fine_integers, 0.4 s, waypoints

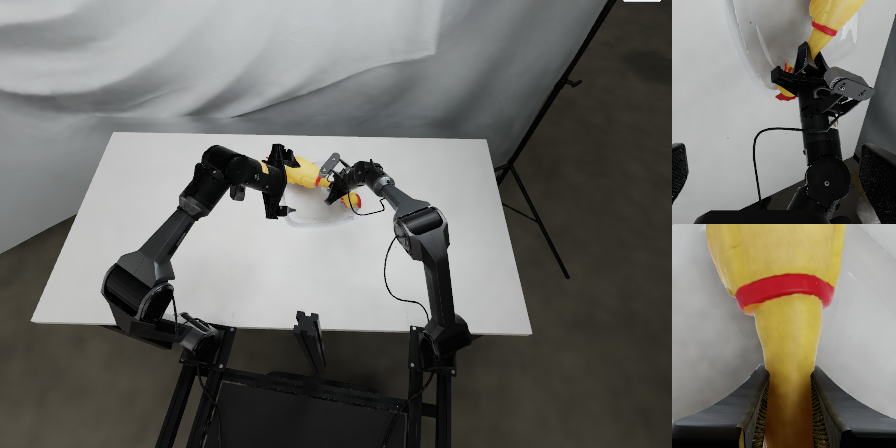R 483 -20 57, 35 44 -83, 83 -56 5, 20. L 310 71 306, 37 -41 -83, 90 -6 43, 99. Camera -158 -43 991, 48 1 -88, 2 -100 0
48327,-1988,5735,-24627,-13397,-7861,2042,30993,7134,30579,19470,16550,152,9913

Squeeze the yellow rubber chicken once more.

48603,-2066,5459,-24590,-13602,-8092,0,30976,7176,30605,19469,16561,160,9945
